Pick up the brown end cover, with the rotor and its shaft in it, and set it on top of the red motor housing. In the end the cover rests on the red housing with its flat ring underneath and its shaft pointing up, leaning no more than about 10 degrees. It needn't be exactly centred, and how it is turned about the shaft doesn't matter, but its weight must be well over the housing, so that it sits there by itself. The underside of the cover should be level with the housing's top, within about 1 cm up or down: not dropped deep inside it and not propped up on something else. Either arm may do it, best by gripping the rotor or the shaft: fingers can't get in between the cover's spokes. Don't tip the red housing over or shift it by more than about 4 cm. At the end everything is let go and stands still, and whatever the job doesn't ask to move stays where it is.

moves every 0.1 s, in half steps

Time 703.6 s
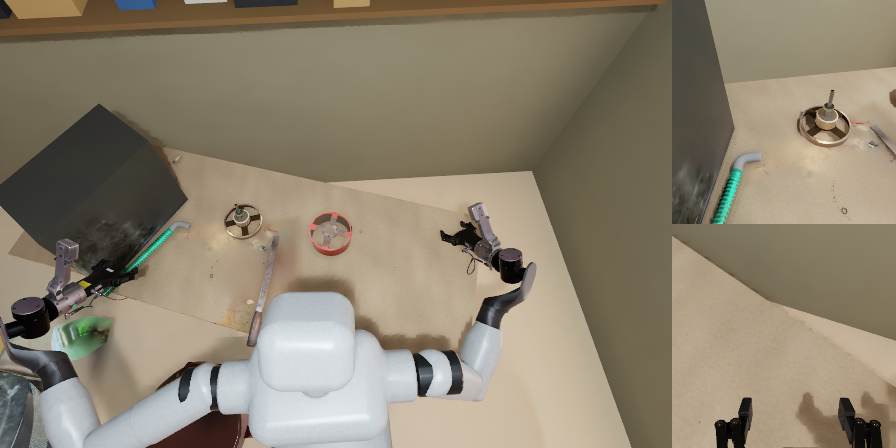C562 R591787395465558574590500543071e583774277 L350760352534558574591497460070e371735239

L522508516
L545516533500498500500
L560522540500498500500
L560522540502498500500
L562520541502498500500
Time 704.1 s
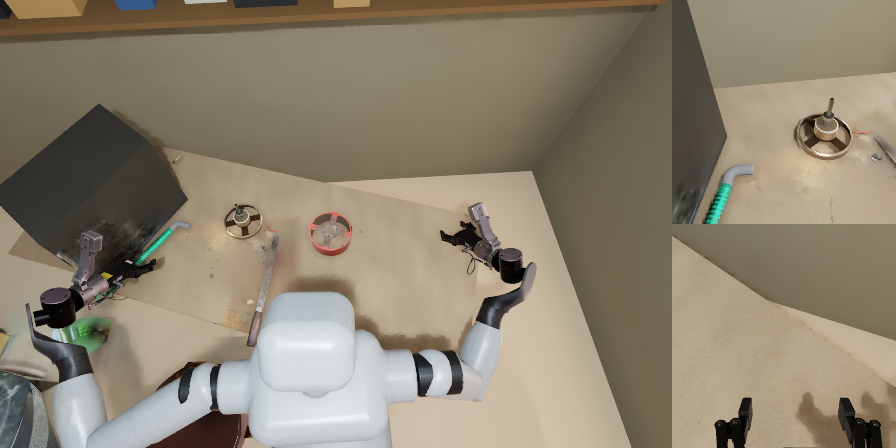C562 R591787395465558574590500543071e583774277 L359763360532558575592498462070e371737240

L541514526
L541514526500500500500
L549518535500496500500
L562520543
L543512529e495496512
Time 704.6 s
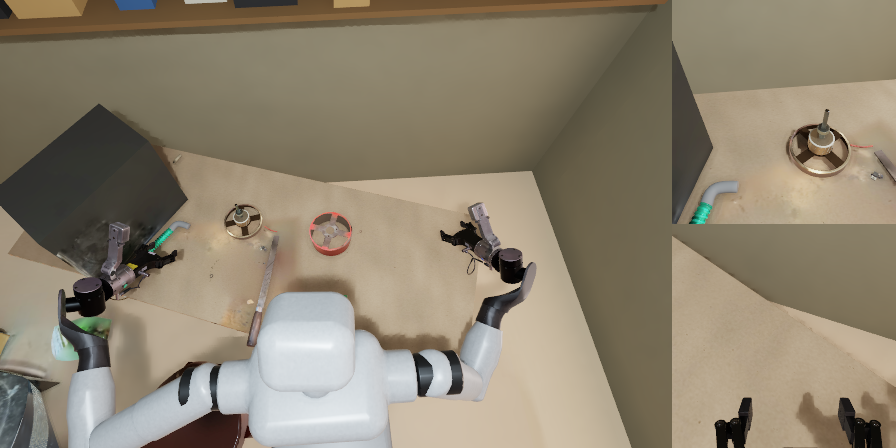C562 R591787395465558574590500543071e583774277 L372768369530558576593498465070e371740243

L541512528500500502500
L549520535500496502500
L564522541
L543512529
L541512528502500502500
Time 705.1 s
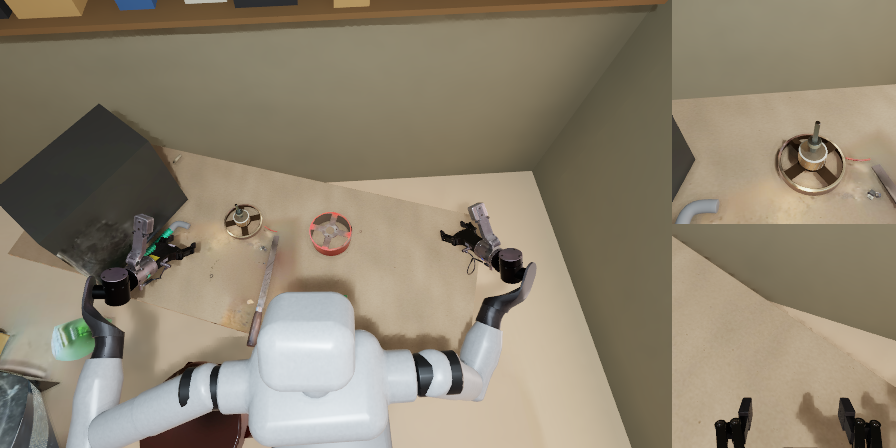C562 R591787395465558574590500543071e583774277 L382772377528558577594499467070e370740249

L546518539
L562520543502498500500
L541510528
L543512529
L546516541500498500500
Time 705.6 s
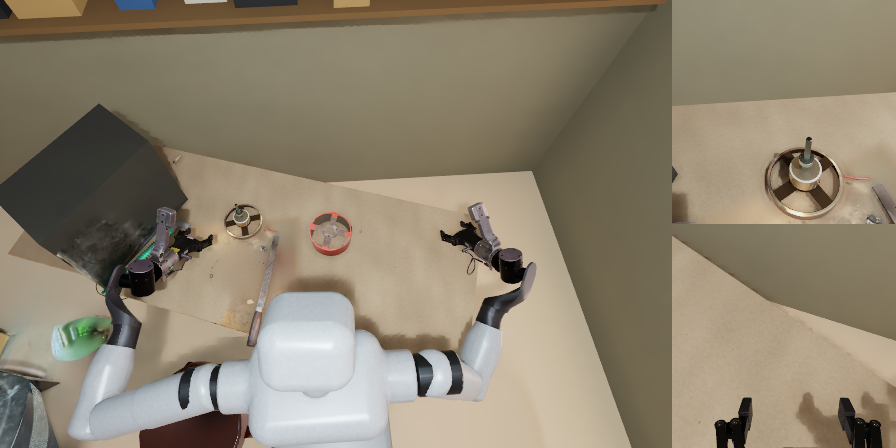C562 R591787395465558574590500543071e583774277 L394777386526557578595499469070e368741256

L550518543
L537510532
L529510527502498500500
L526512525
L526510523
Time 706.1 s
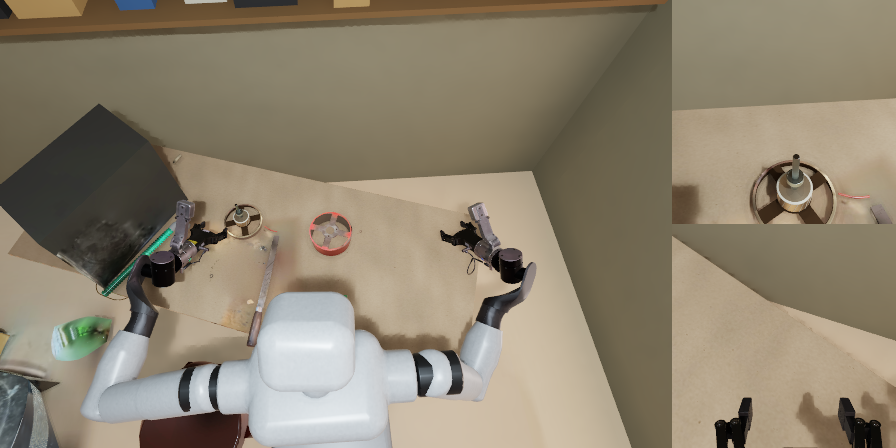C562 R591787395465558574590500543071e583774277 L402781393525557578596500470070e370746265

L518506520
L512506515
L511506513
L509506511500498500500
L507504509
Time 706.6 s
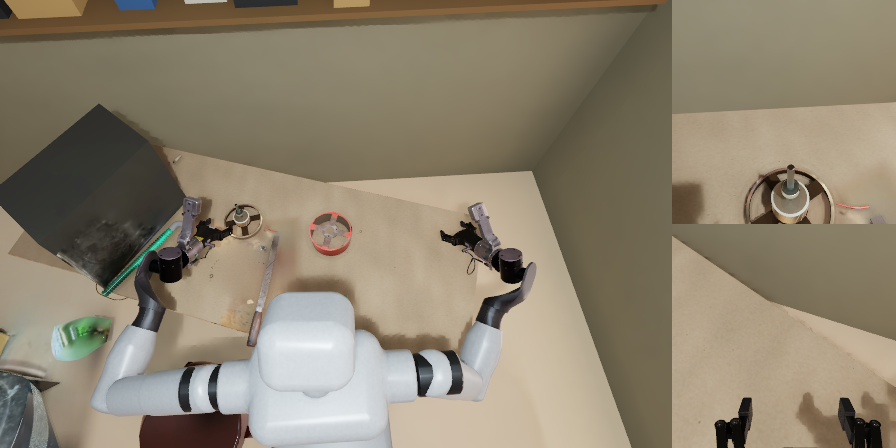C562 R591787395465558574590500543071e583774277 L405782397524557578596499471070e372749268

L507504509
L507504509
L505504507
L504502504
hold
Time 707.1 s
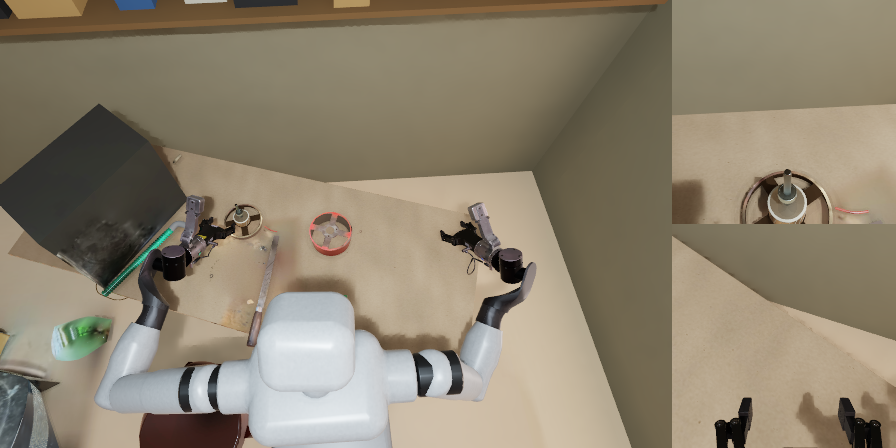C562 R591787395465558574590500543071e583774277 L407782398524557579596499471070e373751271

hold
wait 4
L508516523502498500490
L515530548502498500490
L524536559502500498479
L522528559502502498484
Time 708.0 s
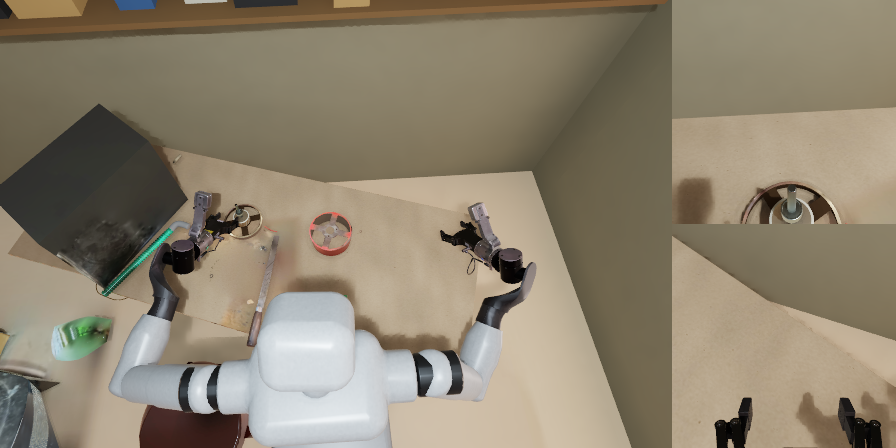C562 R591787395465558574590500543071e583774277 L409789407523556579596501472053e377756277

L519524550500502498490
L514516540
L513514532502500498489
L511512525502500498489
L510512519500500500492
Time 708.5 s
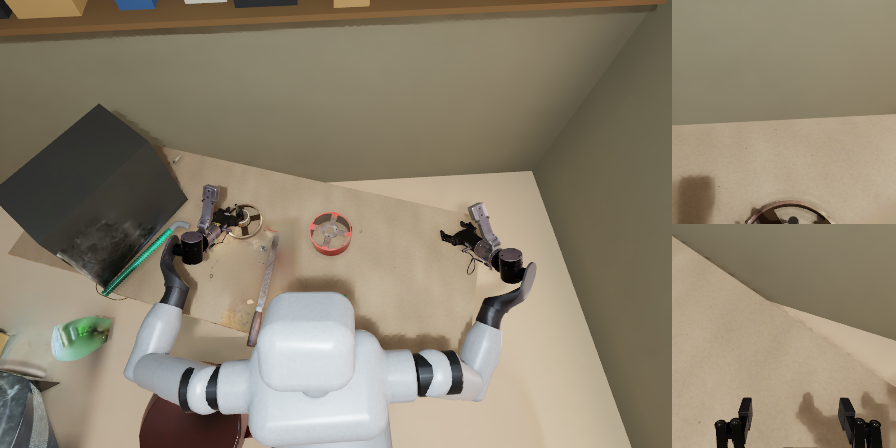C562 R591787395465558574590500543071e583774277 L412793416523556580596500472037e382759286

L508508517
L506506515
L505504511
L505504511
L505504511
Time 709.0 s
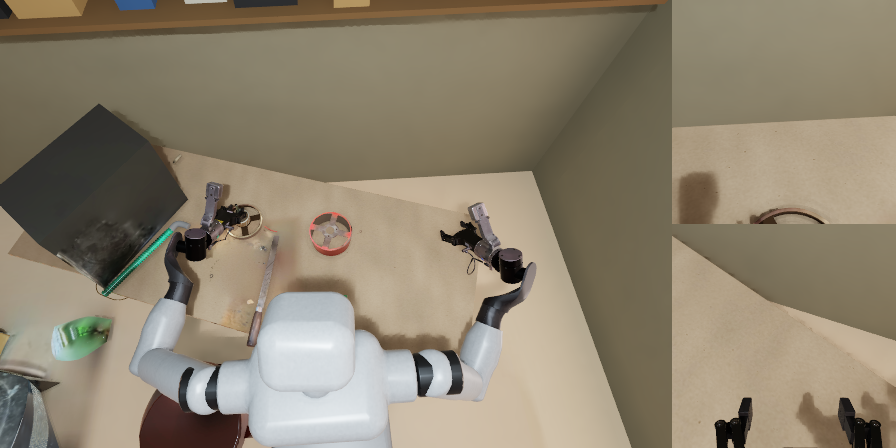C562 R591787395465558574590500543071e583774277 L413795419523556580596501472036e383760289

L505504511
L505502509
L504500504500502498464
L502500500502502498464
L500500500502500500476
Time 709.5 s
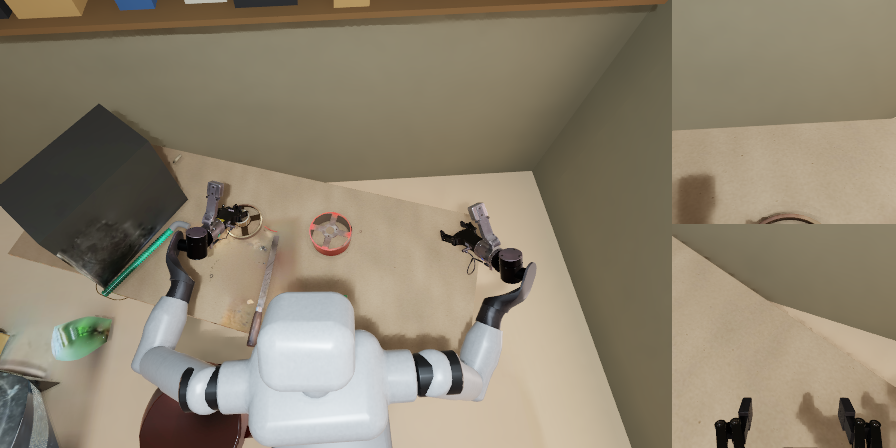C562 R591787395465558574590500543071e583774277 L414795420524555580596500471010e384760290

L500500498500500500491
L498500498500500500491
L498502500500500500491
L498502500
L498500500
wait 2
L498478498
L498454498
L512416499502506500491
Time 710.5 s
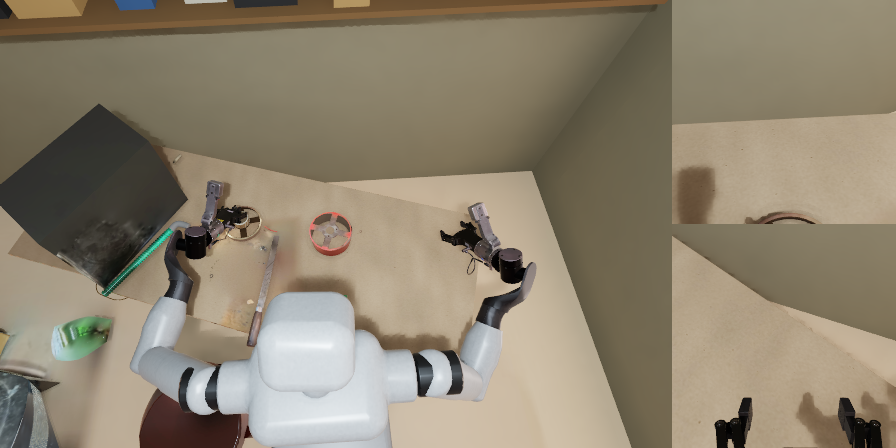C562 R591787395465558574590500543071e583774277 L414794418524559577596500471011e384759290

L528380505506512499491
L556376504508518497491
L577396496508520499491
L585430491506518499491
L585450491506516497491
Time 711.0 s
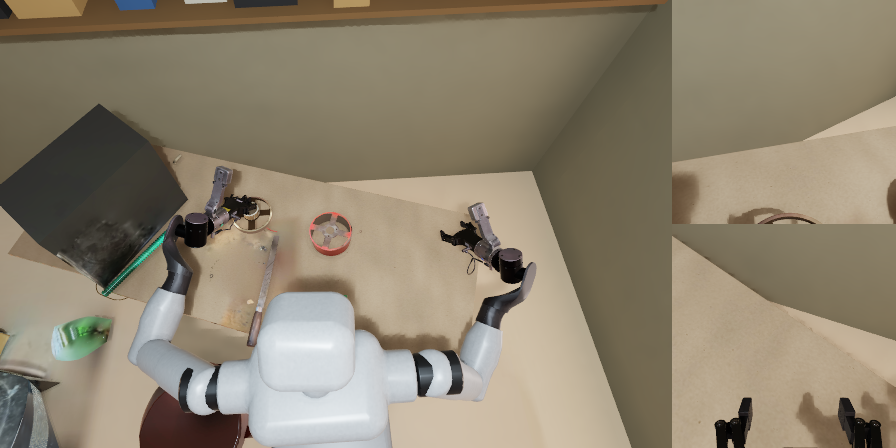C562 R591787395465558574590500543071e583774277 L426776416533558575591500459011e383756294

L579462490506514499491
L577466490506514499491
L577470492506514499491e508496519
L577474490504514498491e508494521
L579476490504514498491
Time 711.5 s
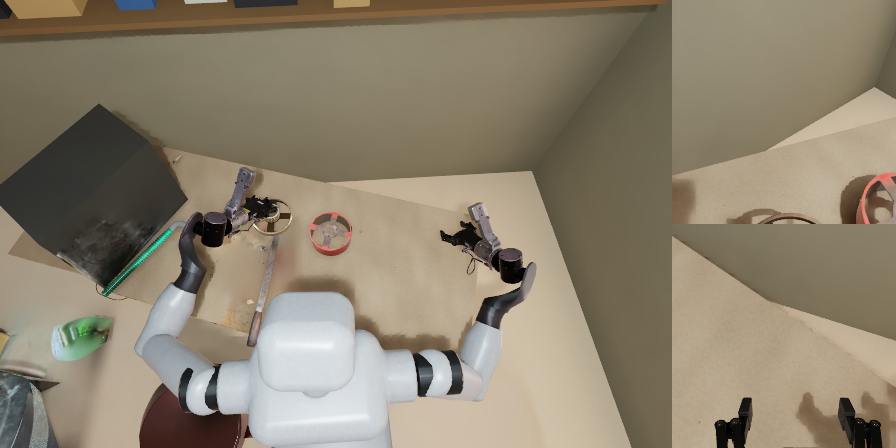C562 R591787395465558574590500543071e583774277 L446773412542558570586500448011e386757299

L579476490506514497491
L582478488506516497491
L580480488504516498491
L582478488504514498491
L582480488504514496491
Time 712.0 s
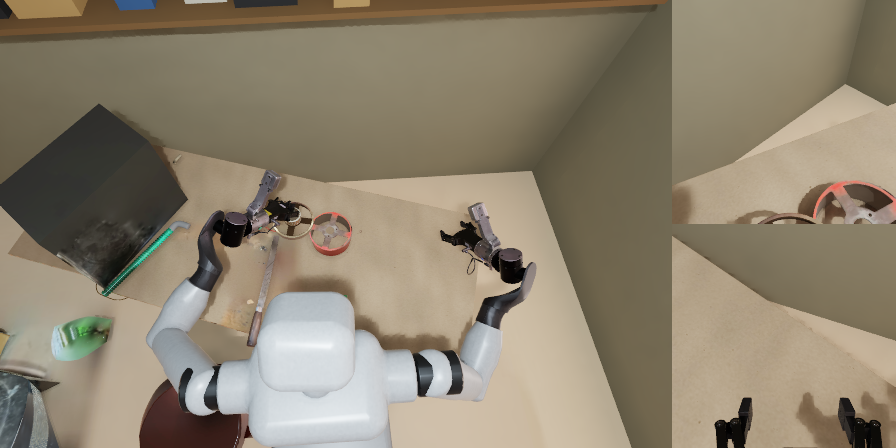C562 R591787395465558574590500543071e583774277 L465773409550558564579499439011e391758303

L580482488506514497491e515492526
L577486490504514498491e513490526
L569488491504512498491
L551484495504510496491
L538488498504508496491
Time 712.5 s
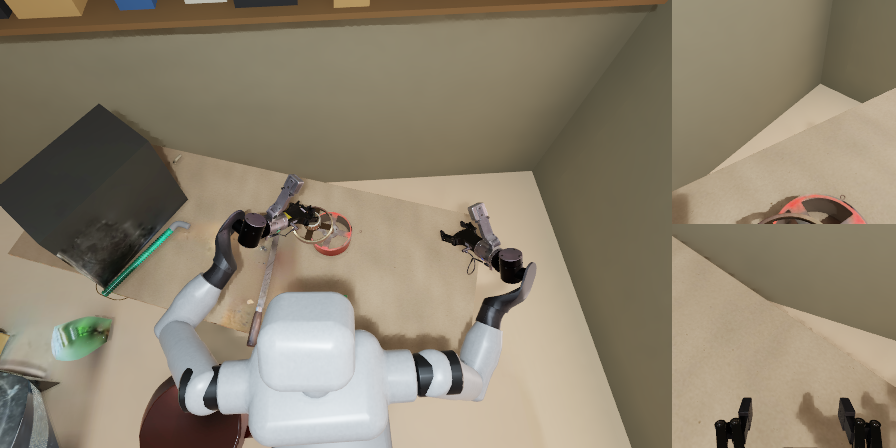C562 R591787395465558574590500543071e583774277 L480774405557558559573499431011e395758308

L534488500506506499491
L536488498504504496491
L532486499504504496491
L526486501504504496491e499486512
L520486500e495484512
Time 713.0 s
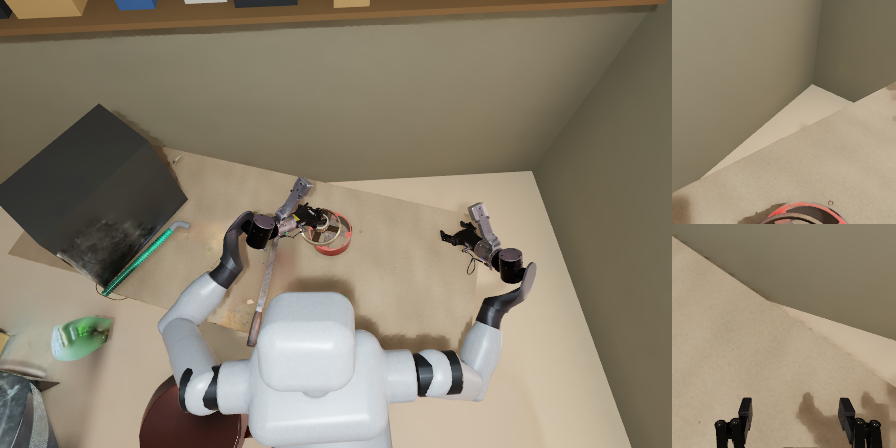C562 R591787395465558574590500543071e583774277 L486776404559557557570499429011e397758310

L516484504
L514484503
L518484502504504496491
L518484500504504496491
L514482501
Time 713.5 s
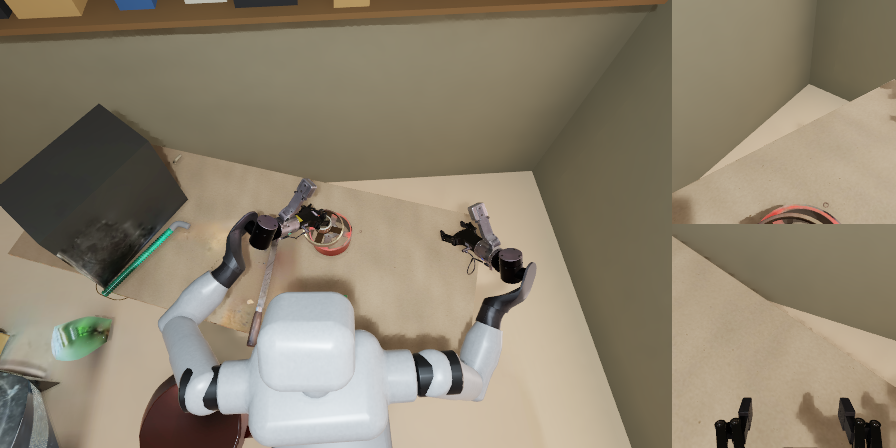C562 R591787395465558574590500543071e583774277 L489777403559557556569499428011e397757311

L510480505e497488508
L508482505e495488508
L505480507
L503480506
L504480504
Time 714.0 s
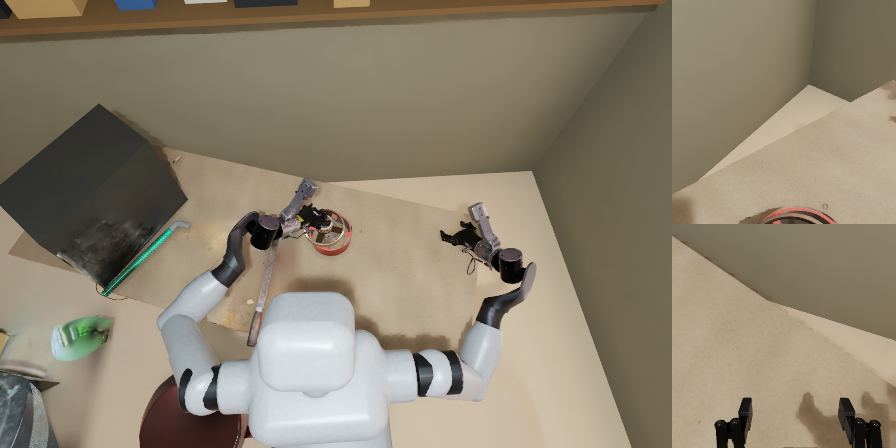C562 R591787395465558574590500543071e583774277 L489777404559557556569500428011e397756311

L504482504
L504482504
L506480505
L506480505
L512490503
L518498504
L520502502
L516500502
L514496503
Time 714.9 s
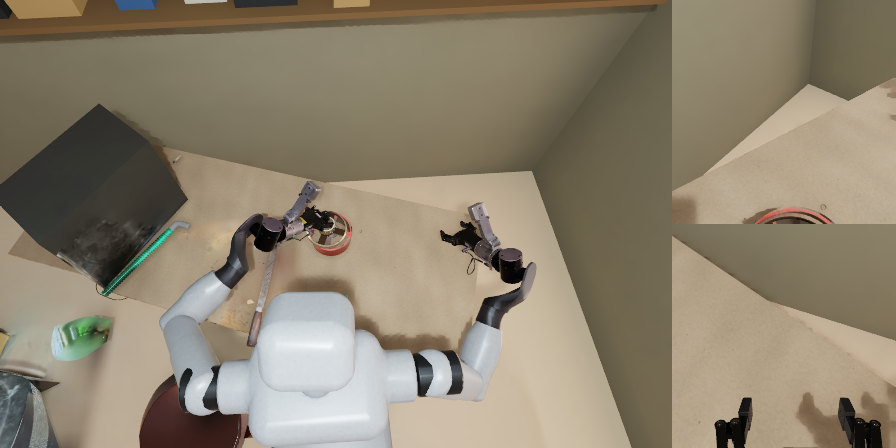C562 R591787395465558574590500543071e583774277 L492780403559557557569500428011e398757311

L512494505
L514492503
L512496503
L512498503
L508498501
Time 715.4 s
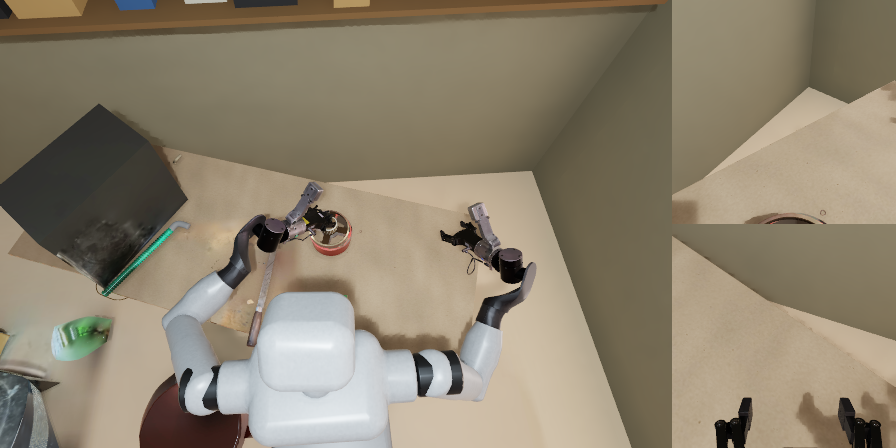C562 R591787395465558574590500543071e583774277 L493781404560556557569500428011e399758312

L506498501
L504498500e496492504
L504498498e496492504
hold
hold
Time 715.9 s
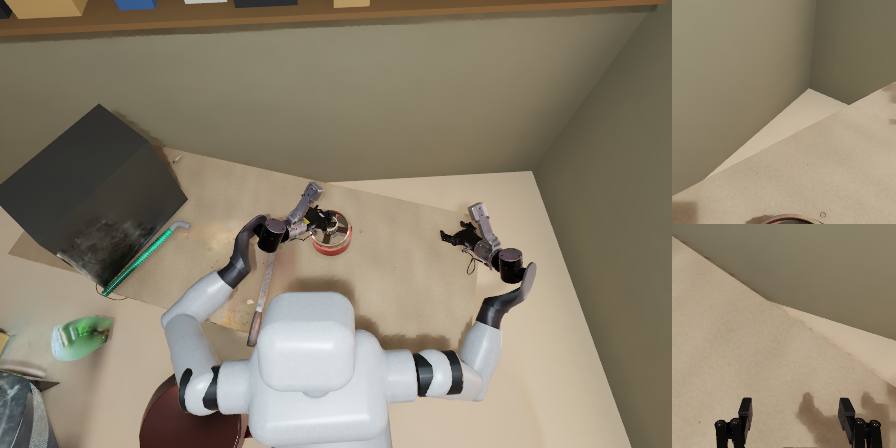C562 R591787395465558574590500543071e583774277 L494781404560556558569500428011e399757312

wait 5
L502498500500500500526
L502498500500500500526
L500498500500500500521
L498500502500500500505
hold
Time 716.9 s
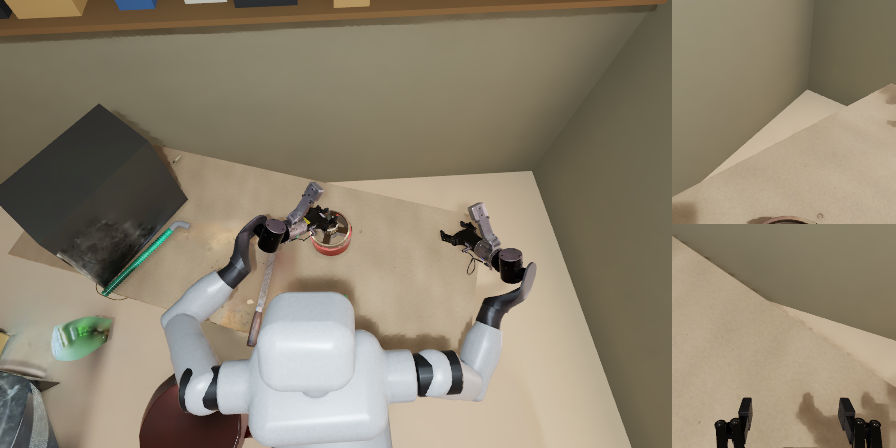C562 R591787395465558574590500543071e583774277 L495780404561555557569500427035e399757312

L496502502
L496504502
L487480493500500502536
L480456484500500502536
L466424478500498500525
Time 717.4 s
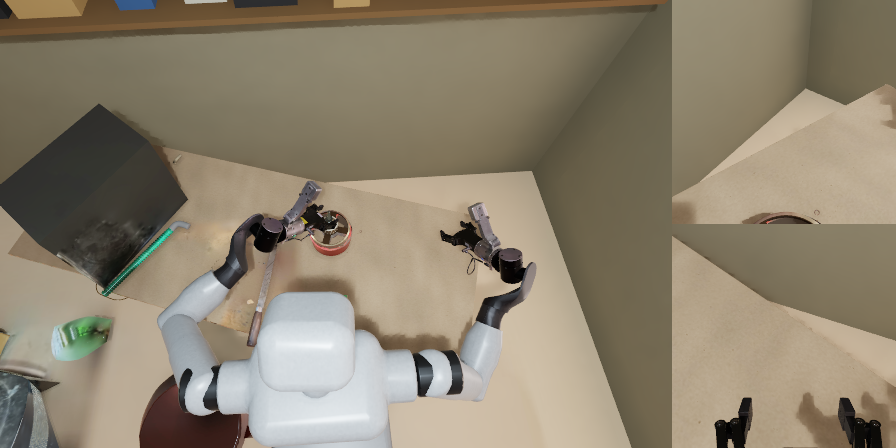C562 R591787395465558574590500543071e583774277 L492774401561556556568499427066e397756312

L459408472500498500507
L464418478
L472438483
L483472492e480480500
L492490501e484482500
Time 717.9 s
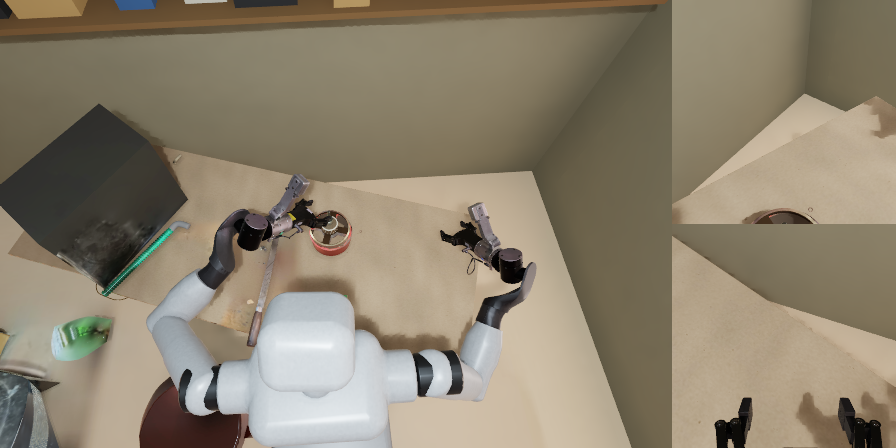C562 R591787395465558574590500543071e583774277 L486760396561555557569499427070e392752311

L494502503
L498502504
L498502504
L498502504
L496502504
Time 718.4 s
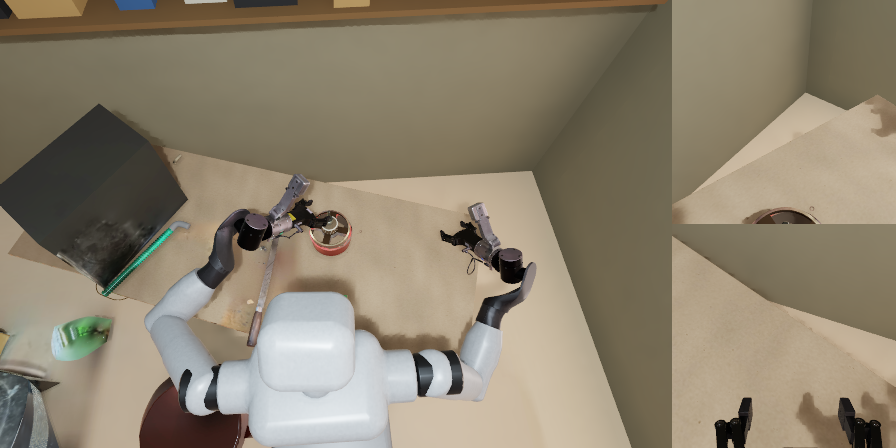C562 R591787395465558574590500543071e583774277 L486760396560556557569500427070e391751311

L496502504
hold
hold
hold
hold
